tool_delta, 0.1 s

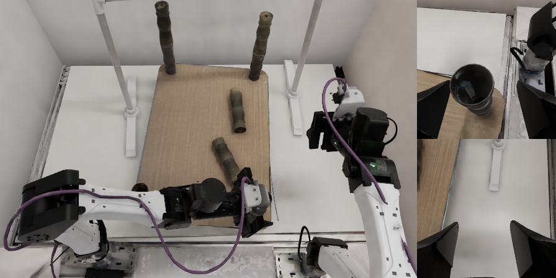R 313 705 432, -8 52 85, 100 1 9, 67. L 150 760 243, 96 24 16, 16 1 -99, 86. Camera 961, 1 87 50, 100 -1 0

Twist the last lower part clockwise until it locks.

R500500500500500500499 L512473485543503491499
